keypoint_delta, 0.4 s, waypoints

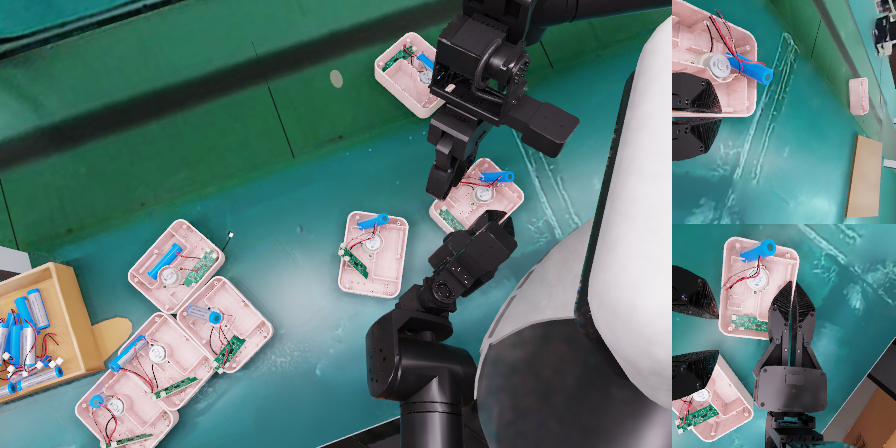R 164 828 206, 2 92 -39, -62 -30 -73, 31. L 269 909 177, 62 53 58, 68 1 -73, 2. Camera 943, 0 98 18, 100 0 0

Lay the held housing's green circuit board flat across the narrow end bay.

R492501548557489527542514523 L500500500498500503504500497
